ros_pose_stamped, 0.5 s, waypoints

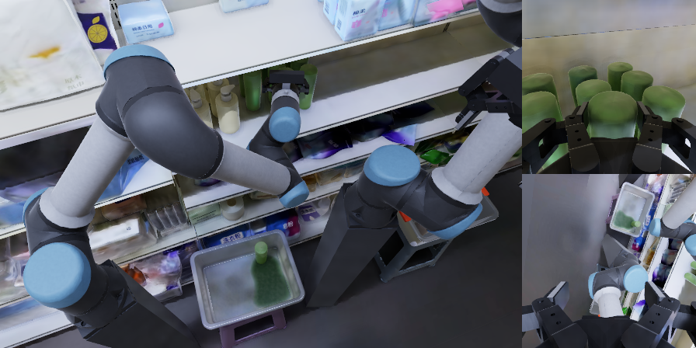R -196 -268 602, 10 -2 -99, 96 27 9, 85. L 415 -279 165, 87 -37 -33, -39 -92 1, 51. Camera -327 66 939, 49 -17 -85, -34 -94 0
right_pose: {position: {x: -0.1956, y: -0.2678, z: 0.6018}, orientation: {x: 0.605, y: 0.795, z: 0.021, w: 0.048}}
right_gripper: {position: 0.0850}
left_pose: {position: {x: 0.4152, y: -0.2793, z: 0.1649}, orientation: {x: 0.800, y: -0.158, z: 0.566, w: 0.119}}
left_gripper: {position: 0.0509}

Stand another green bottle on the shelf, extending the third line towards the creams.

right_pose: {position: {x: -0.1952, y: -0.2680, z: 0.6013}, orientation: {x: 0.604, y: 0.795, z: 0.021, w: 0.047}}
left_pose: {position: {x: 0.4152, y: -0.2793, z: 0.1529}, orientation: {x: 0.801, y: -0.156, z: 0.566, w: 0.119}}
left_gripper: {position: 0.0110}
